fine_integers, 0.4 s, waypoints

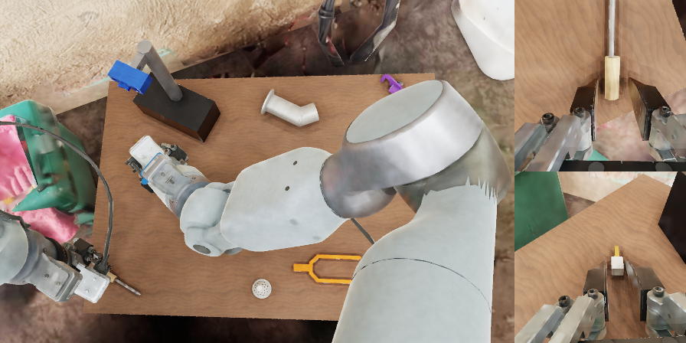R 421 119 113, 55 60 -58, 75 -66 3, 18. L 187 172 116, -4 -9 -100, -89 46 0, 26. Camera 147 -199 967, 26 11 -96, 3 -99 -11
42057,11853,11312,-22905,-10534,-11917,1841,18678,17248,11633,15943,-26085,788,2581

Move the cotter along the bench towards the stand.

41917,11644,11027,-21994,-10094,-13038,1565,18674,17167,11339,15958,-26115,823,2166
